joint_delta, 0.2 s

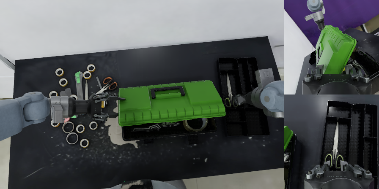R joints -91 -30 18 111 123 -21 13, 380 -436 72, 25 0 -97, 2 -100 0, 26. L joints 137 39 -62 -101 -31 -46 5, 374 31 166, 0 -95 -32, -82 18 -54, 55. Camera 145 -18 1014, 30 -3 -95, -11 -99 0

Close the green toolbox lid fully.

R500500500500500500500501 L591458427495670508410501
